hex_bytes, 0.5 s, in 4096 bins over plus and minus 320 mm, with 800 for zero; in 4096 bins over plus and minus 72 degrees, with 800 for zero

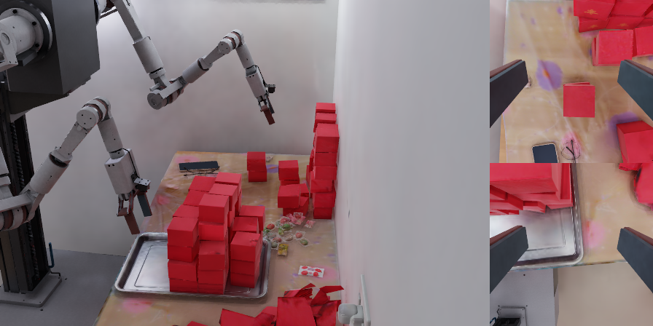R -254 782 1360, 25 97 -4, -21 2 -98, 78. L 95 761 2062, 39 92 4, -2 5 -100, 78. Camera 990, 0 41 91, 100 0 0

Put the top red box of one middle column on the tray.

800800800800800800000AE5AFC7637B9B1E7ED000
